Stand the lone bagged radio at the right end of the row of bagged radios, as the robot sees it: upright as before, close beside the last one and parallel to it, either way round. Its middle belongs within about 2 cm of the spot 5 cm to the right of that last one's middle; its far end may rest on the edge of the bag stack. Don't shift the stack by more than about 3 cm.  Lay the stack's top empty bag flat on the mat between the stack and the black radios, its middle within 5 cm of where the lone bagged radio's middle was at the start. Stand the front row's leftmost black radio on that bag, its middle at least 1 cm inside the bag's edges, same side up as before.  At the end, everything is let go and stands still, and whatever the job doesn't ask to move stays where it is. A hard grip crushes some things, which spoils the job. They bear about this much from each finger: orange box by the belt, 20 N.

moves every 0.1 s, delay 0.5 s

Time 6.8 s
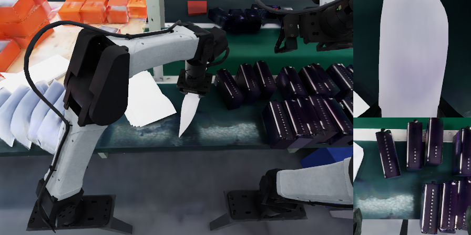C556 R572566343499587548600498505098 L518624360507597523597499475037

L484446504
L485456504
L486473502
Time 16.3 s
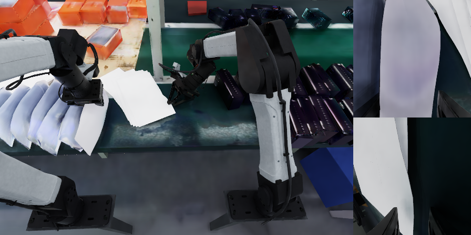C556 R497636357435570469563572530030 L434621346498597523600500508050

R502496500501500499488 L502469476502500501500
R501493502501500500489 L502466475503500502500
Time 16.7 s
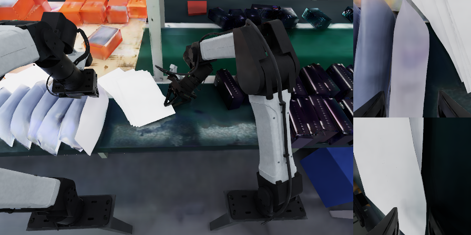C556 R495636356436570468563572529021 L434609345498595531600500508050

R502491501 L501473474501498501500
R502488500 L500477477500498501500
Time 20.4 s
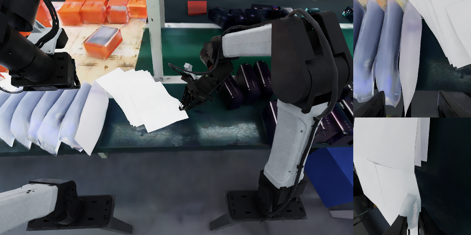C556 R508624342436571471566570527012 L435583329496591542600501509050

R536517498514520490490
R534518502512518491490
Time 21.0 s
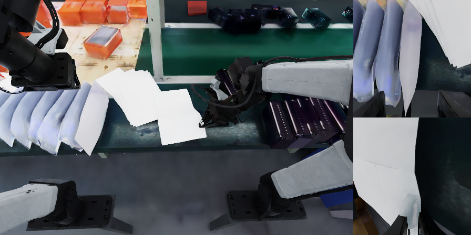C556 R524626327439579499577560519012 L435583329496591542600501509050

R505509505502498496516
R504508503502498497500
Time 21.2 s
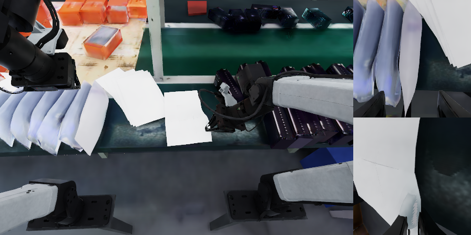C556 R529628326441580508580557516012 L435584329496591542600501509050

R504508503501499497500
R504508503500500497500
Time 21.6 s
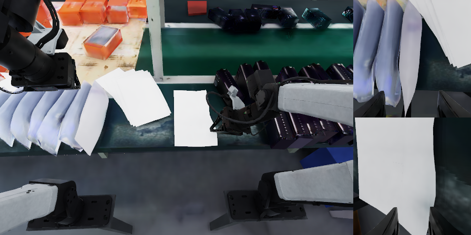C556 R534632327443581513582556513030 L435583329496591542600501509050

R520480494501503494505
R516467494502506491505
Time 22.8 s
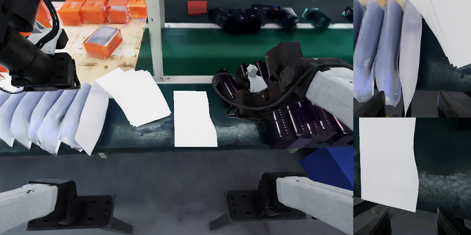C556 R546612329465589528594534506046 L435584329496591542600501509050

R544495503502499486500
R540501503501498487500
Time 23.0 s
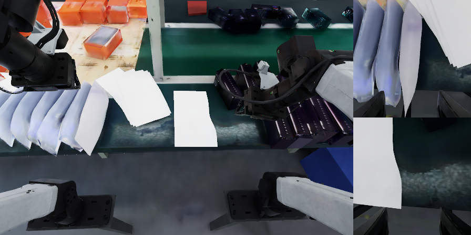C556 R554610329475592529596527498050 L435584329496591542600501509050

R537505505502499489500
R530504506502498491500
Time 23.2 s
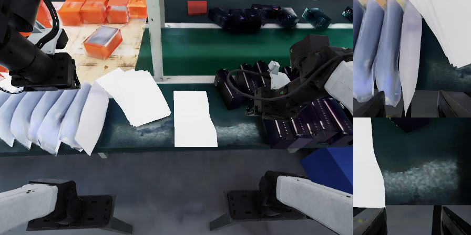C556 R562609328482594530598521494053 L435584329496591542600501509050

R522507506502498493500
R516510505501498494500
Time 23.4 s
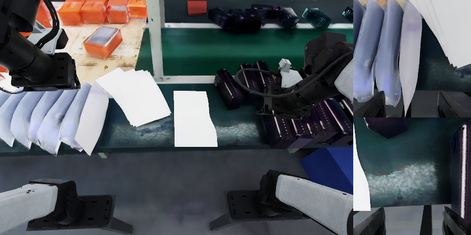C556 R569608328488594531599515492055 L435584329496591542600501509050

R512511505501499495500
R511509505501499496500
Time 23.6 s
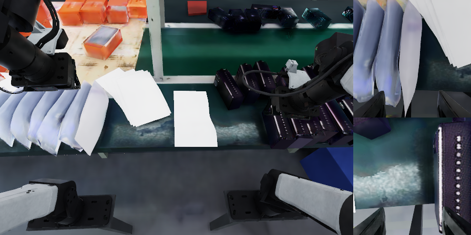C556 R575609328493595531599510492055 L435584329496591542600501509050

R511507505501500497500
R510506505
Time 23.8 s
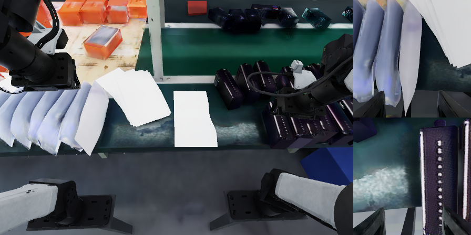C556 R580610329497595532599506492055 L435584329496591542600501509050

R509506504
R508507503501500497500
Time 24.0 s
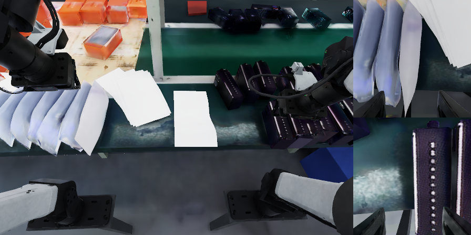C556 R582612329498595532600504493055 L435584329496591542600501509050

R507506503
R505503502
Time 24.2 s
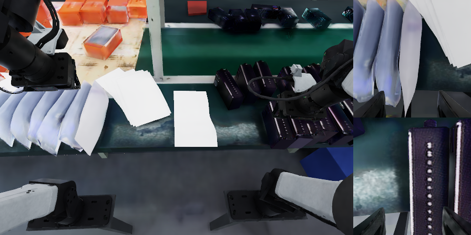C556 R583613330499595532600503494055 L435584329496591542600501509050

R504501502
R503500502
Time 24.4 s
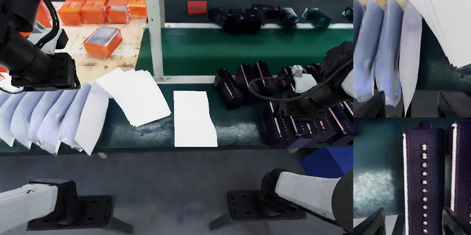C556 R584614330500595532600502494055 L435584329496591542600501509050

R503500501
R502500501
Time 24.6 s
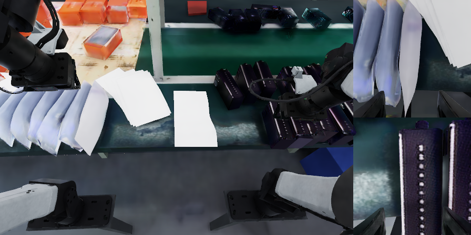C556 R585616330500595532600502494055 L435584329496591542600501509050

R502500500
hold
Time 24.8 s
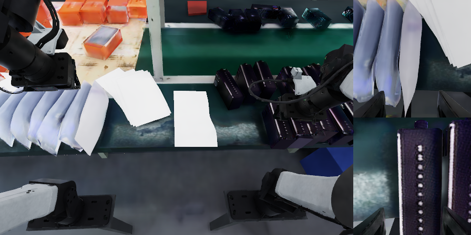C556 R586616331501595532600501495055 L435584329496591542600501509050

hold
hold
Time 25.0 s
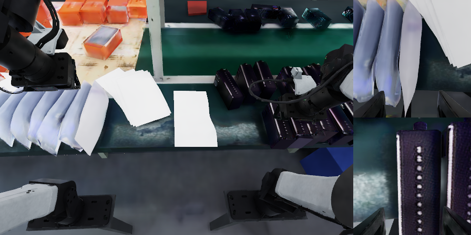C556 R586616331501595533600500495055 L435584329496591542600501509050

hold
hold
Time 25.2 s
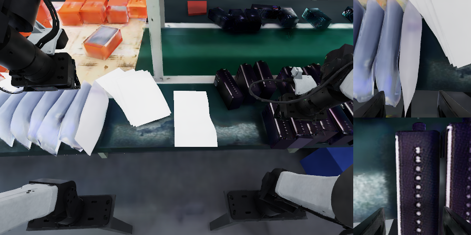C556 R586616331502594533600500494055 L435584329496591542600501509050

R501507502
R501512504
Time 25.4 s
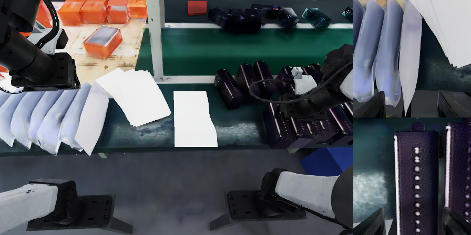C556 R586616331502594533600500494055 L435584329496591542600501509050

R501512504
R501510504
R501507505
R500508504
R500506503
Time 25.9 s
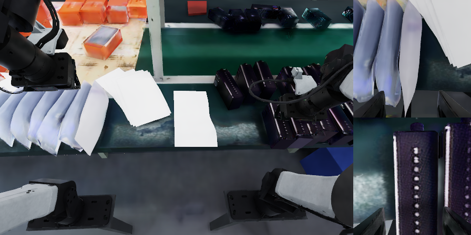C556 R586617331502595532600500494055 L435584329496591542600501509050

R500506502
R500506502
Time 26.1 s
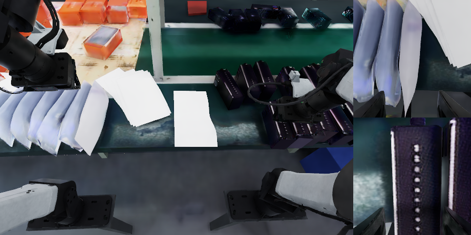C556 R587619331502595531600500494055 L435584329496591542600501509050

R499508502
R499507502
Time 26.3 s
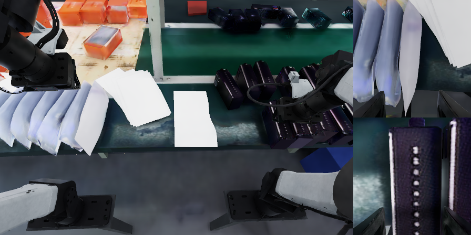C556 R587621332502595532600500494055 L435584329496591542600501509050

R499504502
R500501502
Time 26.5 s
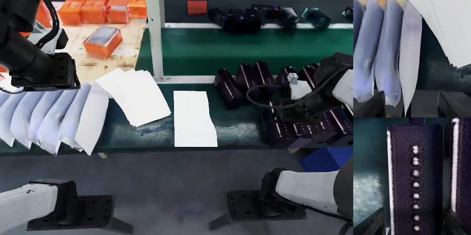C556 R587622332502595532600500494055 L435584329496591542600501509050

R499500502
R499500502
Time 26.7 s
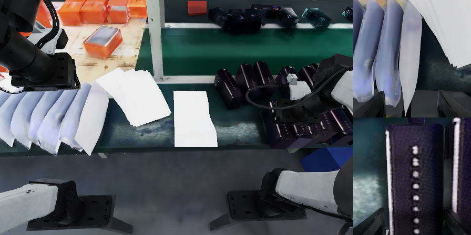C556 R587623332502595532600500494055 L435584329496591542600501509050

R499500502
hold
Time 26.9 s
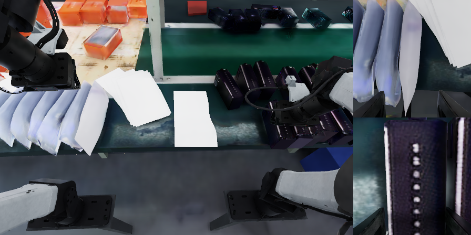C556 R587624332502595532600500494055 L435584329496591542600501509050

hold
hold
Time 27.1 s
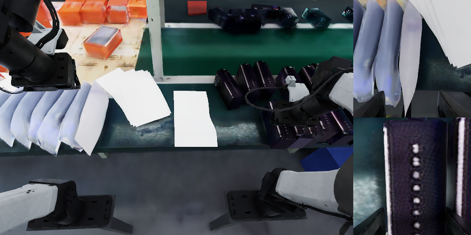C556 R587624332502595532600500494055 L435584329496591542600501509050

hold
R500500500500500500460
R499500500500500500460
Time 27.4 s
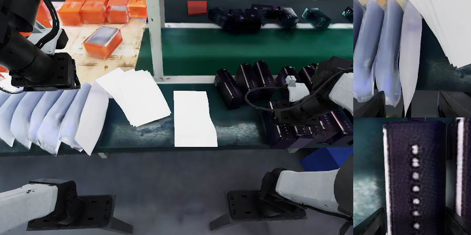C556 R587624332502595532600500494055 L435584329496591542600501509050

R498500500500500501460
R499500499500500501460
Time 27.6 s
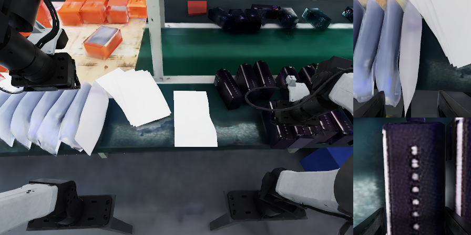C556 R587624332502594533600500493055 L435584329496591542600501509050

R499500499500500501460
R497493499
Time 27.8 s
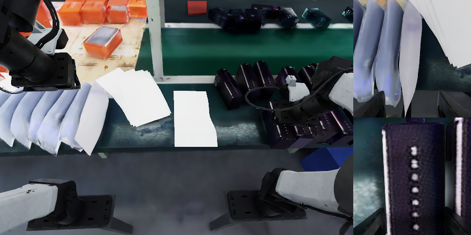C556 R587624332503594533600499493050 L435584329496591542600501509050

R495485500
R491474498
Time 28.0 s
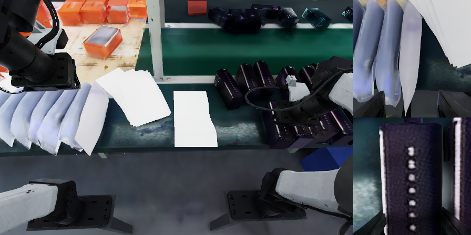C556 R587624332503594533600499493046 L435584329496591542600501509050

R488463497
R492466499
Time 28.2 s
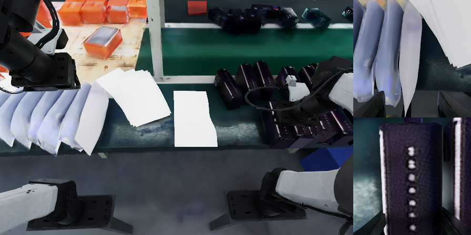C556 R587624332503594533600499493046 L435584329496591542600501509050

R497473501503500498490
R500484501
R501488501
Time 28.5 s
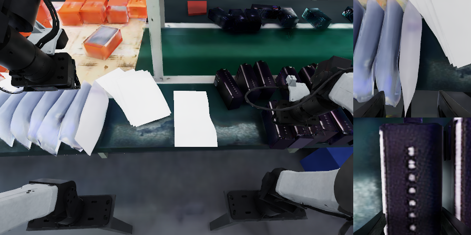C556 R587624332502595532600500493046 L435584329496591542600501509050

R503487504503500498490
R503487506504500498490
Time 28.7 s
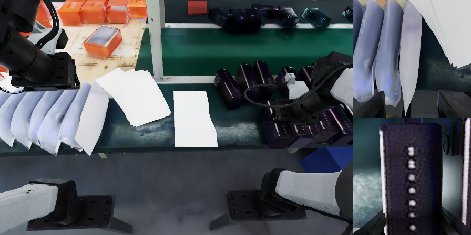C556 R584620331501595530600501494046 L435584329496591542600501509050

R503487506504500498490
R503491505503500498490
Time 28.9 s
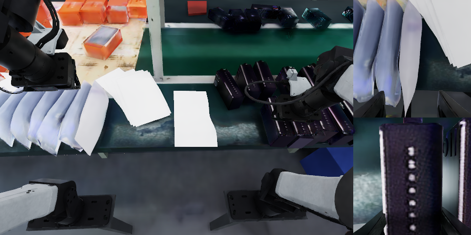C556 R584618331501595530600501494046 L435584329496591542600501509050

R501495502
hold
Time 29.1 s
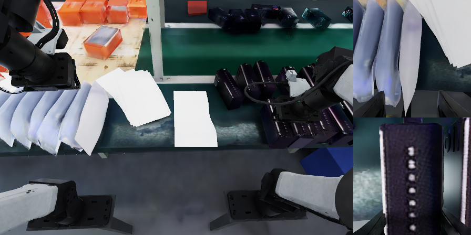C556 R583618330500596529600502493046 L435584329496591542600501509050

hold
hold
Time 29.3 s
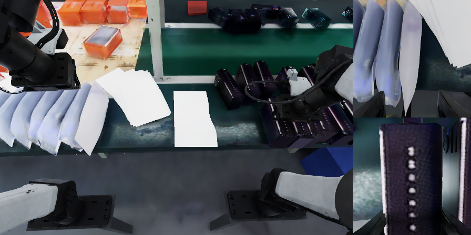C556 R584617330501595530600501493046 L435584329496591542600501509050

hold
R488500497
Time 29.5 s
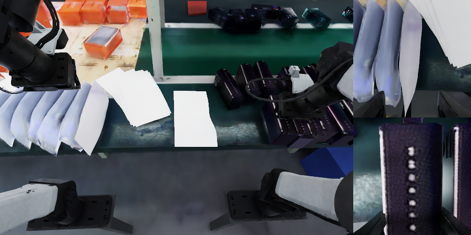C556 R584615331502595532600500493046 L435584329496591542600501509050

R475500493
R463500489500499501490
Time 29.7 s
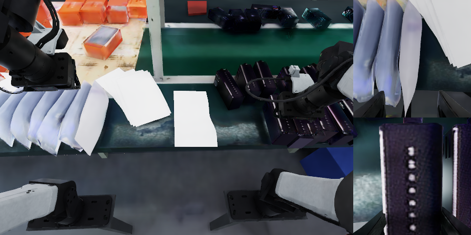C556 R584615331502595532600500493046 L435584329496591542600501509050

R459505483
R460509480496502502490
R474510483495504501490
R475509484496505500490
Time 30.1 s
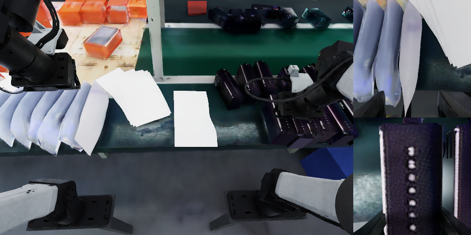C556 R582614332503594533600499494046 L435584329496591542600501509050

R472509485496506499490
R464509484497504499490
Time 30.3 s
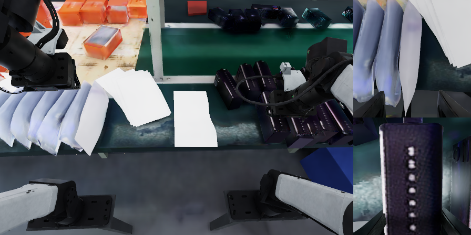C556 R575612331502593536600499498046 L435584329496591542600501509050

R475508487497505500490
R478509493497507499490
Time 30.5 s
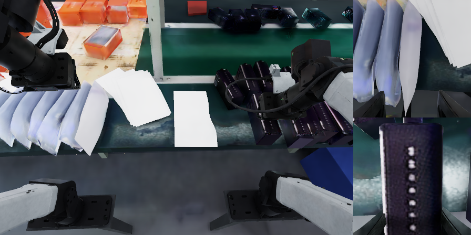C556 R568612329500593536600500501046 L435584329496591542600501509050

R476509498498508498490
R466509502498505497490
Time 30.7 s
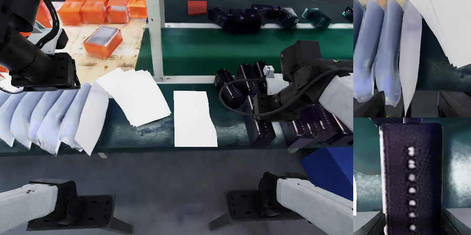C556 R563612327500594535600500501046 L435584329496591542600501509050

R475506504499506498490
R478501517502507499490
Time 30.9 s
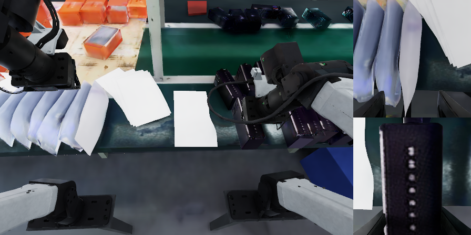C556 R555612325497594534600501505046 L435584329496591542600501509050

R476499526503506499490
R470501533503504498490
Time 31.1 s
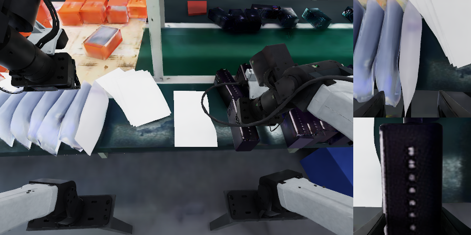C556 R551613324498594534600501503046 L435584329496591542600501509050

R475502527503503499490
R477502529504503499490
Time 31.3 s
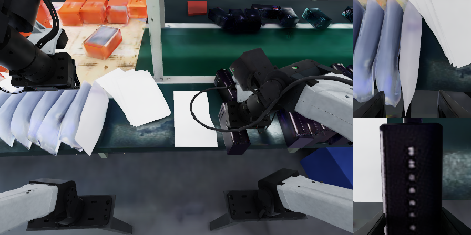C556 R544615322498595530600500505046 L435584329496591542600501509050

R478502531504502499490
R473503537503501498490
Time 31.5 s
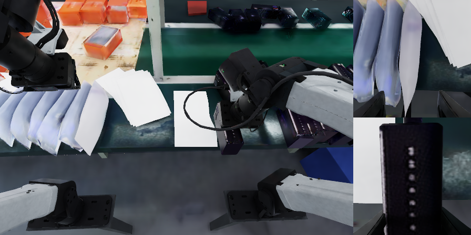C556 R541615324499596530600500503046 L435584329496591542600501509050

R479504531503501499490
R480511528503501499490
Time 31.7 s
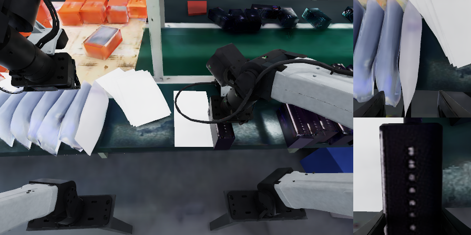C556 R535615328499596529600500503046 L435584329496591542600501509050

R480519526503501498490
R484518521502501498490
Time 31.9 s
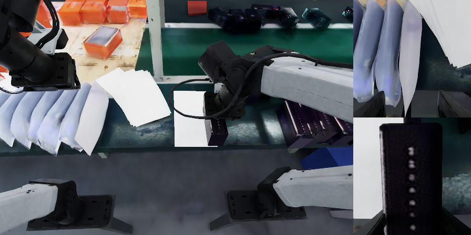C556 R532615331499595530600500502046 L435584329496591542600501509050

R489519516502501498490
R495517512503501499490
